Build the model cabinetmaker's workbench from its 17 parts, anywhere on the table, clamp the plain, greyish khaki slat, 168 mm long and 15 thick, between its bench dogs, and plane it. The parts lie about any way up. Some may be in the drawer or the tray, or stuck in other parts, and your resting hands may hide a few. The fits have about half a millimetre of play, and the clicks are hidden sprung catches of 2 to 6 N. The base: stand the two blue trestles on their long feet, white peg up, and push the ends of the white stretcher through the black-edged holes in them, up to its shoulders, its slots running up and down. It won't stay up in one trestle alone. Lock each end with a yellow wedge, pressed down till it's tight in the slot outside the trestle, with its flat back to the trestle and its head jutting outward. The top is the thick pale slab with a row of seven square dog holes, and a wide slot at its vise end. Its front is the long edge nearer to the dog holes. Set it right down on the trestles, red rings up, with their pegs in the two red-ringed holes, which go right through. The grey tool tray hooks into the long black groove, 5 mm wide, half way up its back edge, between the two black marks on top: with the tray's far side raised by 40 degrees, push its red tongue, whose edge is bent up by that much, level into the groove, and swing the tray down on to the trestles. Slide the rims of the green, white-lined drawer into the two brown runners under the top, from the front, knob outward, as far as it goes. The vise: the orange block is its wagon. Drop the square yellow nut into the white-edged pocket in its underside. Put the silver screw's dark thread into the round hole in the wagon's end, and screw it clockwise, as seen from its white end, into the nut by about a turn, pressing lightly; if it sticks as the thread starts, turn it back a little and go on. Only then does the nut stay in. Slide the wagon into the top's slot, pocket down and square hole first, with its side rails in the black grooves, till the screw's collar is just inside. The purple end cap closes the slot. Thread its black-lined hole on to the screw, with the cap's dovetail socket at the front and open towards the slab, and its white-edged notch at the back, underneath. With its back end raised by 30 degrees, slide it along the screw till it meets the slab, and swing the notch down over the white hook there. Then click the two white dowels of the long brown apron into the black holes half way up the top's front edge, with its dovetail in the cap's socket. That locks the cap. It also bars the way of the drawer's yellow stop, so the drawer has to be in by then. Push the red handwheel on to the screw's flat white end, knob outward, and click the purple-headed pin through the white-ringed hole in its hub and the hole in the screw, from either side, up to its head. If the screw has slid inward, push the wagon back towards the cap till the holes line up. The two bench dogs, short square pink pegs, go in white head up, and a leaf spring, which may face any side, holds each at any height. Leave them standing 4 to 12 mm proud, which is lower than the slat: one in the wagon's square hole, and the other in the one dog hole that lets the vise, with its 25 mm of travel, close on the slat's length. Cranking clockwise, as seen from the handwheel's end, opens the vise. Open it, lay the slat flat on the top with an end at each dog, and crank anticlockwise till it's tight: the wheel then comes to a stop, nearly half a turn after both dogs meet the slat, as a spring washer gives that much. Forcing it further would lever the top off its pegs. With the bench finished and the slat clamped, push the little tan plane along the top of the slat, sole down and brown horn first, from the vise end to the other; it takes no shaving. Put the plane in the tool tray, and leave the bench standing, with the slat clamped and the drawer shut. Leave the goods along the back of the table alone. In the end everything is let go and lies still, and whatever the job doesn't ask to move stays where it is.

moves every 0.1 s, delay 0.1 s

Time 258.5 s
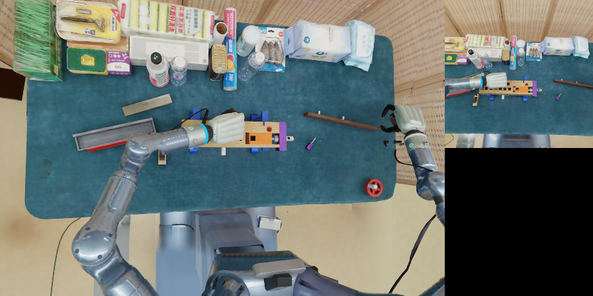C580 R686709285475597504515500599029e674624188 L539700277508597522600492500000e465630213

R484540501 L498505498
R490531500 L499504498
R498515500 L499504498
R498505500 L499504498
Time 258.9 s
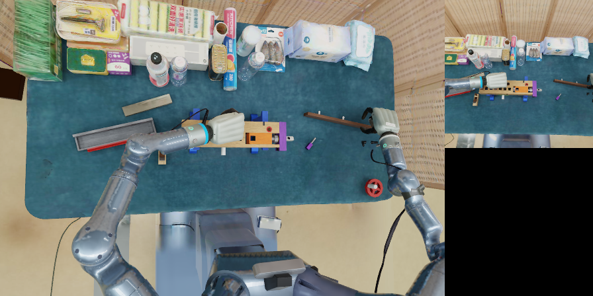C580 R679725284475597504517500599029e670639189 L539700277508597522600492500000e465630213

L498505498
L498505498
L498505498
L498505498
L499505498
L499505498
R499508501 L499505498
R498516502500500501500 L499504498
R495520500 L499504498
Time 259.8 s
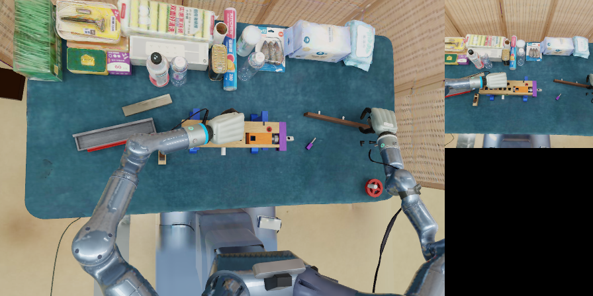C580 R680726285475597505518499598029e668641189 L539700277508597522600492500000e465630213

R495519500 L499504499
R496515500 L499504499
R497511499 L499504498
R498505499 L498505498
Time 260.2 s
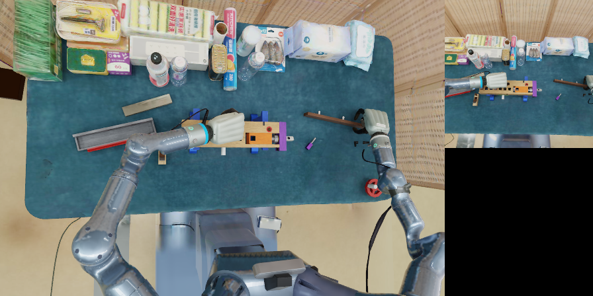C580 R679733285474596505517500598029e665648189 L539700277508597522600492500000e465630213

R498502499 L498505498
L499505498
L499505498
L498505498
L498505498
L499505498
L499504498
R500500500499500500467 L499504498
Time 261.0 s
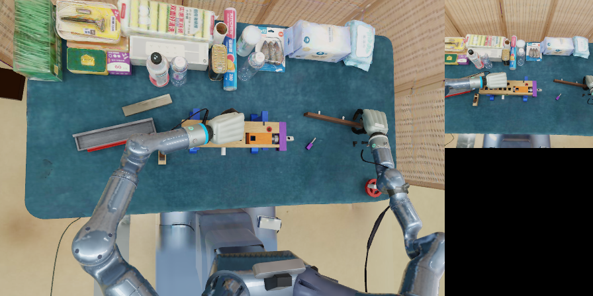C580 R678733285474596505517500599029e664649189 L539700277508597522600492500000e465630213

R500500500499500500467 L499504499
R502498501500500499494 L499505498
R502499501500500499494 L498505498
R501499501500500500494 L498505498
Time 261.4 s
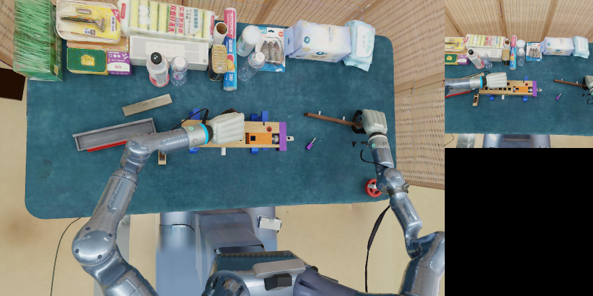C580 R678734285474596504517500599011e664648190 L539700277508597522600492500000e465630213

L499505498
L499505498
L499505498
L499505498
L498505498
L499505498
L499504498
R500489500 L499493498
R500477500 L499482498
